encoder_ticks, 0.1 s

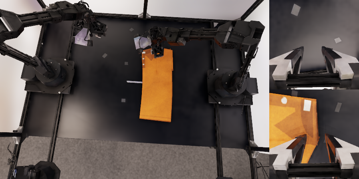R joints -23 23 13 -14 46 -31, 209 -61 38, 21 8 -97, 93 28 23, 35. L joints 42 -8 36 4 59 139, 207 250 120, 9 0 -100, 16 99 1, 35. Camera -283 21 928, 26 1 -97, 6 -100 1
1783,2304,2194,1893,2573,1701,35,2524,1956,2452,2097,2720,3629,35

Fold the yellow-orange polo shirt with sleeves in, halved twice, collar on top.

1778,2295,2183,1891,2567,1703,36,2524,1956,2452,2097,2720,3629,36
